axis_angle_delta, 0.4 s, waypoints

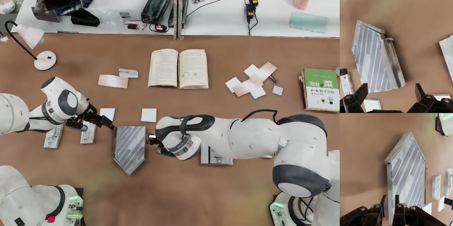R 277 124 69, -2 67 -74, -2 74 67, 19. L 340 336 97, -22 -43 -88, 28 83 -48, 87. Camera 1 4 1129, 38 2 -93, 3 -100 -1

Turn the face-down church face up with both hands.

right position: 0.0 0.0 0.0; rotation: -0.90 0.36 -0.25 0.1; gripper: 1.9
left position: -6.6 0.5 1.6; rotation: -0.37 0.48 0.80 30.3; gripper: 8.7
